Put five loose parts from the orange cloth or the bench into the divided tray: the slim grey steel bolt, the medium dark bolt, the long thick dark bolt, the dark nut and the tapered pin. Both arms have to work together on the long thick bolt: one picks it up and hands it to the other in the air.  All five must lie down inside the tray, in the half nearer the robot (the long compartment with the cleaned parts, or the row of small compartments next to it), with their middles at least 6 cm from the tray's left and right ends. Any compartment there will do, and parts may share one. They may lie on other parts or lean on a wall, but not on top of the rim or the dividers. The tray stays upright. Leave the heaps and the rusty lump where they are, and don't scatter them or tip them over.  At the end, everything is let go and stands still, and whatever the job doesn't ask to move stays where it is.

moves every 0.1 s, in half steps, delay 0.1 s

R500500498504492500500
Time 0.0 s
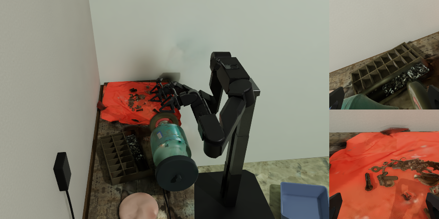C535 R482776686407536492492500600099e589802708 L500725576407537494506531595099e562720510

R500498498508484501500
R502500502516470500494
R504504502522458498494
R501508510528456499491
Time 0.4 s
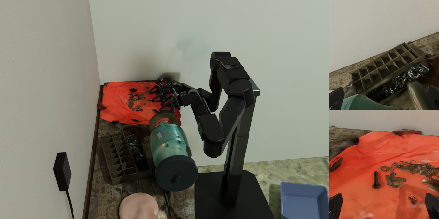C535 R482776683410537478474495596095e588799717 L500725576407537494506531595099e562720510

R499508508528454499494
R497508506526452499492
R493502505526452501495
R496504504526452499492
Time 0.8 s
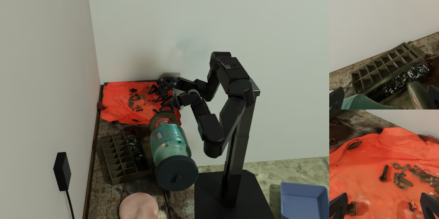C535 R484778683422544455442479579084e584788738 L500725576407537494506531595099e562720510

R496506504526452499494
R495506506526452499492
R495506506526454499494
R493506505526454499492
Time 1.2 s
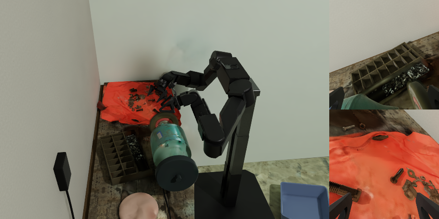C535 R485779681443554438418467546074e573774751 L500725576407537494506531595099e562720510

R496504504525452497494
R491502505525454497492
R493502507524454499494
R496504504522454498492
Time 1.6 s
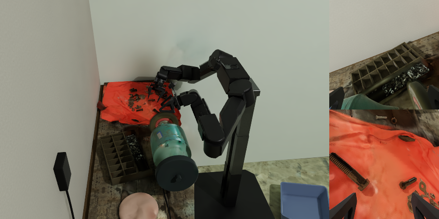C535 R487780680469566432407463505063e559762755 L500725576407537494506531595099e562720510

R491506507524456499494
R492504501523460496493e431452483
R491500489516464498500e435444485
R499502494516466498495
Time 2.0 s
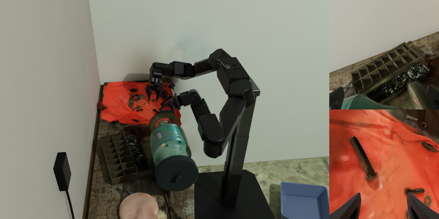C535 R487781680492577437411466469053e545753753 L500725576407537494506531595099e562720510

R500500498514470498500
R500500502516472500495
R506496505516472502500
R508496503516474504500
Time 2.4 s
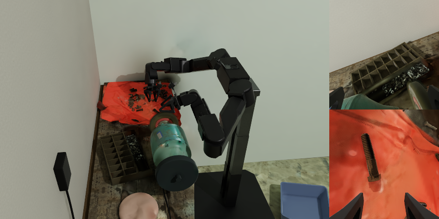C535 R486782679506583444420471448047e535740750 L500725576407537494506531595099e562720510

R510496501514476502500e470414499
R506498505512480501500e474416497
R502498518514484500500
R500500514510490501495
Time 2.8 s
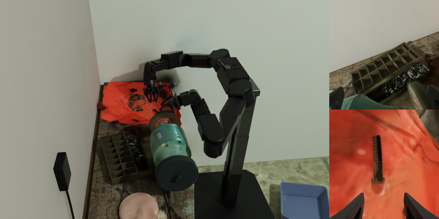C535 R487782678514587452430475434046e529727749 L500725576407537494506531595099e562720510

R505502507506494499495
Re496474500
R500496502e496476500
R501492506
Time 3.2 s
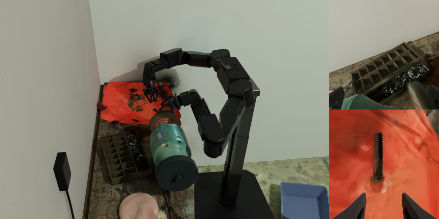C535 R487783678516588455432477430042e528722748 L500725576407537494506531595099e562720510

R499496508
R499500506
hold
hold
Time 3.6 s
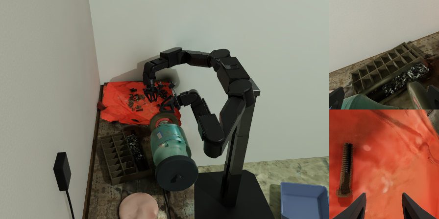C535 R487783679516588456432478430042e528721748 L500725576407537494506531595099e562720510

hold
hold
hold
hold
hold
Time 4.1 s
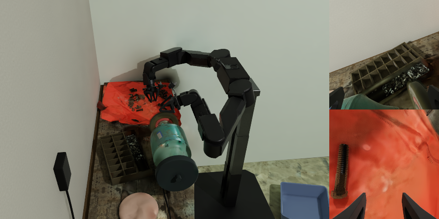C535 R487782679516588456432477430042e528721748 L500725576407537494506531595099e562720510

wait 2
R511508509504502496500
R518514520509504493500
R538528536514508483500
R555542548519512476500e513500513
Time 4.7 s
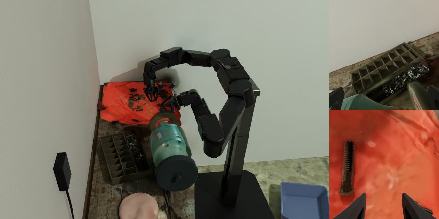C535 R489784682517590461430483431042e528721749 L500725576407537494506531595099e562720510

R550550536514512479500e509500511
R534548536516508486500
R521538508505506490500
R519542492503502494500
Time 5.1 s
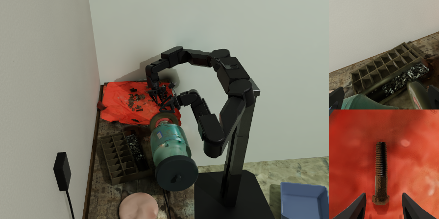C535 R497791689525591468425498434042e530721751 L500725576407537494506531595099e562720510

R517538490e491494491
R511528491e487480489
R504512502
R501502494
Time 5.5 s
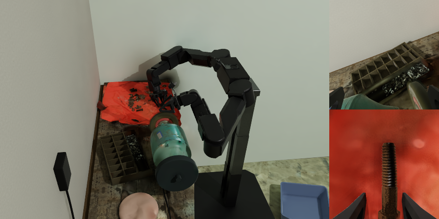C535 R500798689527591469424501435042e529721750 L500725576407537494506531595099e562720510

R499498494
R499498492
R497498492
R499498492
R499500494
R499500494
R498500496
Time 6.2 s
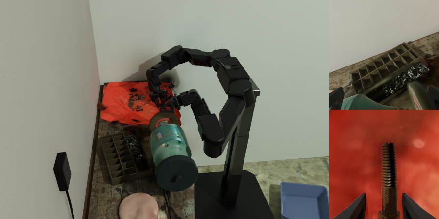C535 R500798689527591469424501435042e529720750 L500725576407537494506531595099e562720510

R500500496
hold
hold
R500500498500500500460
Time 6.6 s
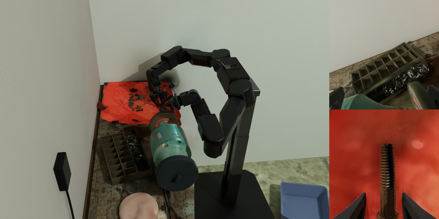C535 R500798688527591469424501435042e529721749 L500725576407537494506531595099e562720510

R500500498500500500460
R500500500498500500474
R500500500498500500476
R500502504502500502476
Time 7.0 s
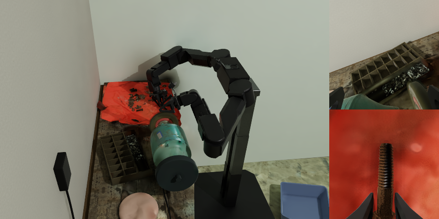C535 R500797687528590468424500435024e529721749 L500725576407537494506531595099e562720510

R500502504502500502476
hold
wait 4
R500500500500500500514
R500500500500500500509
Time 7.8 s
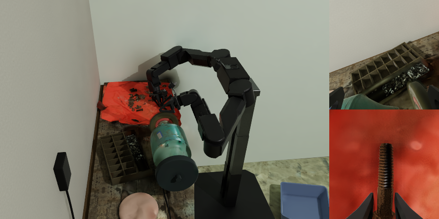C535 R500798688527591469424500435025e529721749 L500725576407537494506531595099e562720510

R500500500500500500508
hold
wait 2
R505500494
R509500489
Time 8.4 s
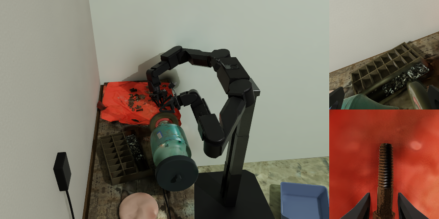C535 R500798688527591469424500435032e529721749 L500725576407537494506531595099e562720510

R511500489
R508504497e496490498
R506504499e496490498
R508502503
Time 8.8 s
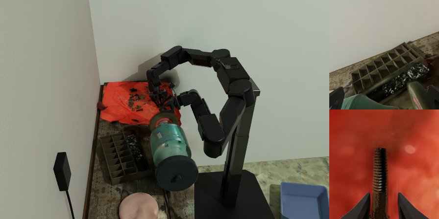C535 R500797686525591467424498435032e529720749 L500725576407537494506531595099e562720510

R504498500
R504498500500500498468
R502498498500500500468
R500500500500500500483
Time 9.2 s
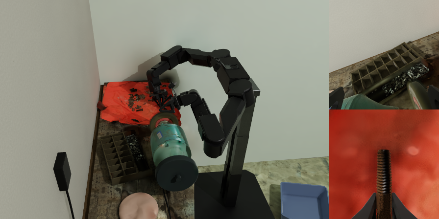C535 R500797686526591468424499435017e528720749 L500725576407537494506531595099e562720510

R502500500500500500484
R500500502500500500484
R500500500500500500484
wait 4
R500486502 L495498510497504494500
R500470502 L492498519493510487500
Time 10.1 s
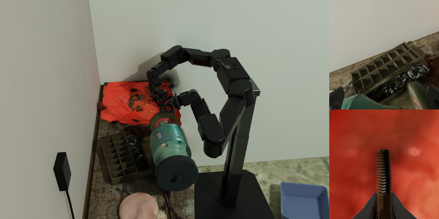C535 R501797686527591468424500435016e528719749 L500726576408539494507531595099e562719510

R496436496498502502490 L482486538488518479500
R494414495497504506490e509432511 L470474555485524472500e461432522
R482418476487510523490e522434522 L461466562485528472500e452418531
R480432464482516536490 L461472560479528470500
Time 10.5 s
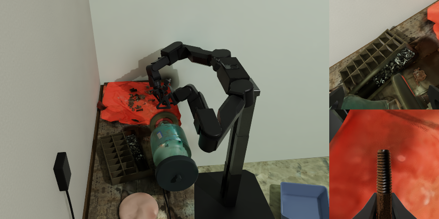C535 R499784684522591465422494438016e530712751 L498727586419558505531536588099e557712513

R496456447474520537490 L462488558480526466500
R495460435469520543490 L463492564480528462500
R500462430469518543490 L461492560482526464500e450424557
R505472434474518539490 L459492560482524466500e453416563
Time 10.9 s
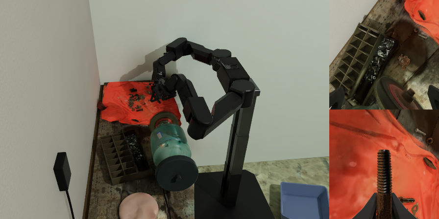C535 R492773672484584447420458457016e537709757 L494728599442581511562535571099e547701521

R503472436474516539490 L462502552476524465486
R499468436471516541490 L465512561480526460486
R499468436471518541490 L467522561480526460482e446448591
R501472432472518539490 L465520561480524462490e454424606
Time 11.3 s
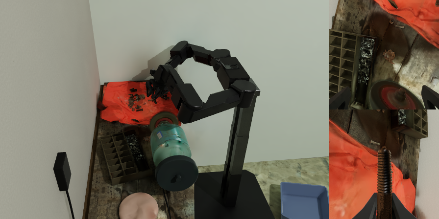C535 R487765661449561439435427482016e539717759 L491730612470595508585522548081e537690536

R502470422472516539490e472586465 L462514552476522465484
R503470414472514539490e465598448 L462516556476522465490
R502472424470512535490 L466524551477520467487e474430648
R499476434475512529490 L463518542478516476493e485432657
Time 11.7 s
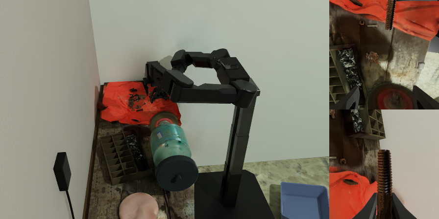C535 R484758648424528441462408506016e534732753 L489736625502600497597499524061e529677559

R491482451481514524490 L465506526484510484492
R489488457484510520490 L466506516485506490500
R487496474489508513490 L482502514493504491500e500488572
R490502485491508507490 L479502504490500499500
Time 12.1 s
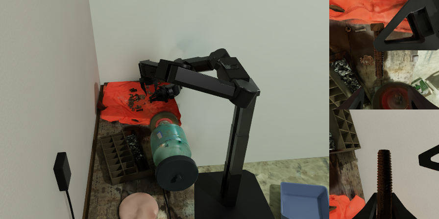C535 R484753639417505445480404521016e530743743 L486740631516598487598486514051e527670581

R493500493495506506490 L489492507
R497506494 L490492501
R496506498 L496492502
R496506498 L496492502
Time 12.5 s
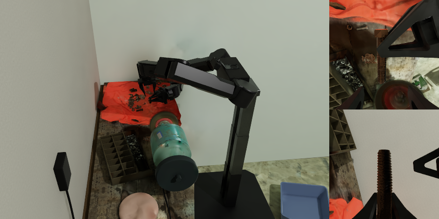C535 R483752638415501447484404524016e529745741 L484740632517597485598485514051e527669587

R496506498 L496492502
R498502498 L496492502
R498500498 L498494504
hold
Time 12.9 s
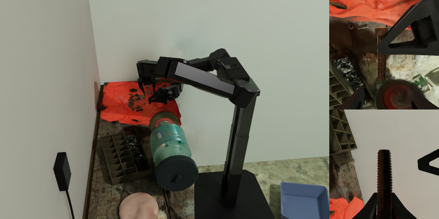C535 R483753638415502447483404524016e529746740 L484739632516597485598486514051e527669588

hold
hold
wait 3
L499516494500500500493
L496532485500500500493
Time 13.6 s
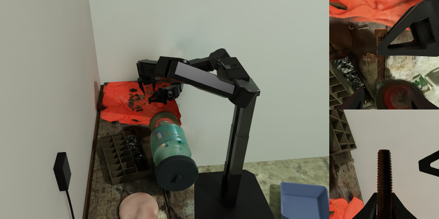C535 R483753638415501447483404524016e529746740 L484739632516597485598486514050e527669588

L500554480e481538470
L510570481e478548463
L523572490505502490500
L518556486
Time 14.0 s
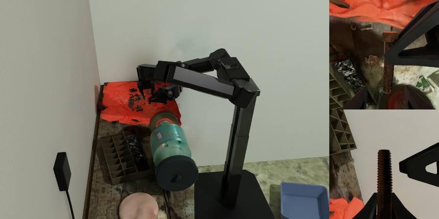C535 R483753638415501447483404524016e529746740 L483748630515598484598487515044e525673586

L509536489
L509528487
L508524485
L506518485
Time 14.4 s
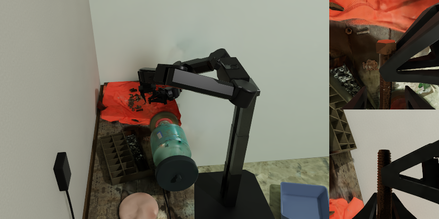C535 R483753638415501447483404524016e529746740 L484752631515598484598487513044e524676585

L503514486
L503514488
L503514488
L503514488
L505512490
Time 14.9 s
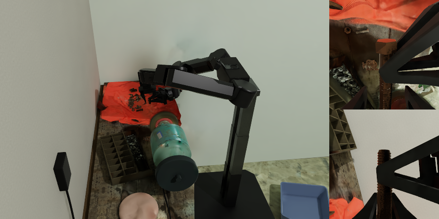C535 R483753638415501447483404524016e529746740 L484753630516597484598487514044e523676584

L502506496
hold
hold
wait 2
L500500500500500500460
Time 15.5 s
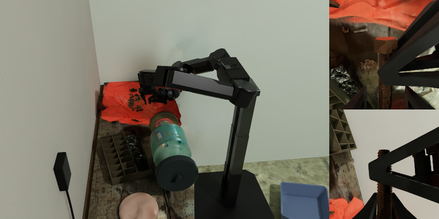C535 R483753638415501447483404524016e529746740 L485754629516597484598486514044e523677583

L500500500500500500460
L500500500500500500471
L502500500500498500487
L502500500500500500487
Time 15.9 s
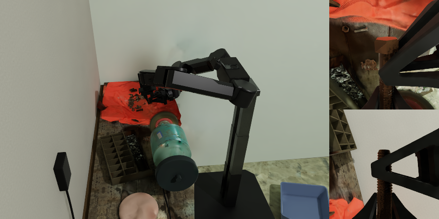C535 R483753637415501447483404524017e529746740 L485754629516597484598486514014e523677583

L500500500500500500487
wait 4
R500498500500500500524
R500498500500500500524
R500498500500498500520
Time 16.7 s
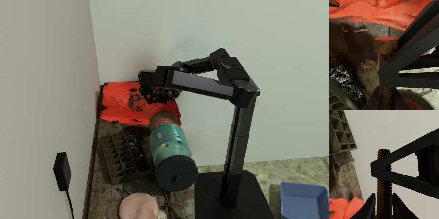C535 R483753638415502447483404524028e529746740 L485754629516597484598486514013e523677583

hold
hold
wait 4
R510502517
R520504534
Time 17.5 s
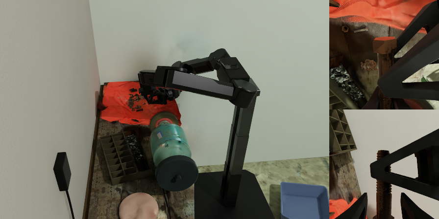C535 R483753638415501447484404524039e531746743 L485754629516597484598486514013e523677583

R528516573495508489500 L487502491502500502490
R538528595490512479500 L472504479
R523540583484520466500 L440512445504498504490
R502532561478524461500 L412516418505496509490
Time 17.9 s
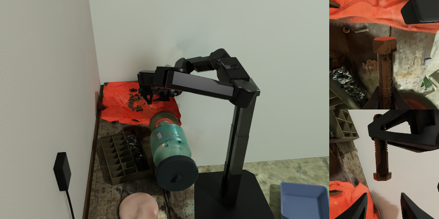C535 R486756652412507453476408531039e537745750 L483755627515598484599486510013e523679582

R492528533474524459500 L409522390507492509490
R488530535474526459500 L419526379507492511490
R487532531474526459500e514526500 L446530369507492511490
R487534531476526459500e514528498 L468532366509494509490
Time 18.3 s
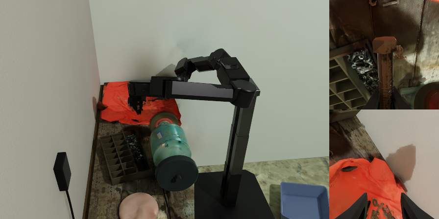C535 R484763663409528469459426553039e541746753 L468761607509599488599491508013e521687574

R485532529472526459500 L494532365509498507490
R480534534474528459500 L506534372509496507490
R476534536476528461500 L516530391508498505490e533534397
R478536532476526459500 L520530412508502503490e532538411
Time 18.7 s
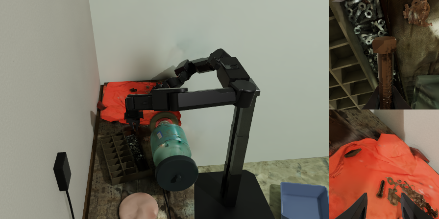C535 R480770670417551478452452574039e543749753 L466768578503600491600498510013e525691556

R477538530478528459500 L516526441512504503490
R475536527478530459500 L511516451508500503490
R474536517478526463500 L507506469
R472532515479524470500 L504506478
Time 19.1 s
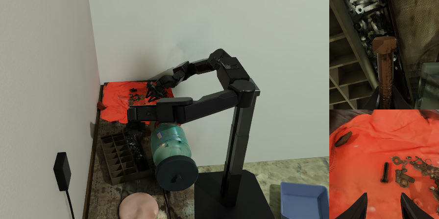C535 R477777676432571483458480588039e542751752 L469773564502600495600499509013e530697543

R477530510485520472500 L501504492
R479526504488516477500
R486518498490510483500
R488510499493506491500
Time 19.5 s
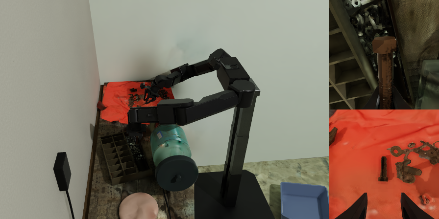C535 R473783678444581483467496594039e541753749 L470774562502600495600499508013e530698542

R492504499496504496500
R496502496
R499500492
R501500494
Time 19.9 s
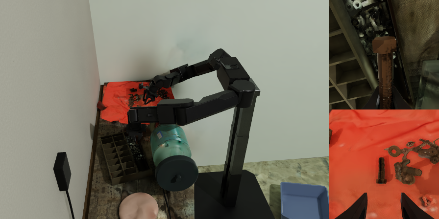C535 R472784678445582483469499595039e541754748 L469773563501600496600499508013e530698542

R499500494
R498498496
hold
hold
hold
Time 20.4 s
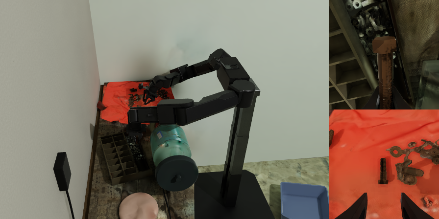C535 R472784678446582483469499595039e540754748 L469773563501600496600499508013e531698541

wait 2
L500504500e502500498
L500516500e498498504
L502534498e493498513
L505548490e485496525
